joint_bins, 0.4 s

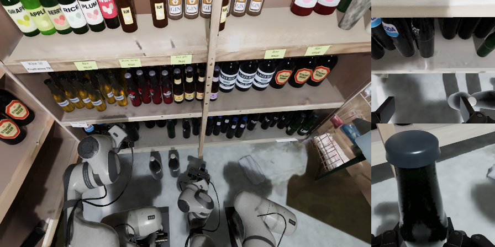R joints -32 -66 128 -158 44 164 84, 302 -73 -45, 67 -40 -62, -51 -86 0, 55. L joints 6 -62 5 -161 1 125 9, 347 342 333, 46 1 -89, 0 -100 -1, 88. Camera -94 37 1191, 53 -2 -85, -8 -100 -2

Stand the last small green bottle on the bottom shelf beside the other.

128 128 128 128 127 128 129 44 128 128 128 128 128 128 128 255
